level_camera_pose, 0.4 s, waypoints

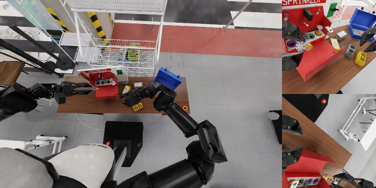R -137 640 121, -74 66 -9, -42 -36 83, 30. L -368 619 206, 62 74 27, -33 56 -76, 27. Camera 854, 0 97 26, 100 0 0
R466660280426566491458464583030 L408655301562574527467556424027

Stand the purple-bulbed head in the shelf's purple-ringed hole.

R476664279446584490441470575031 L409656306536587534461547420000
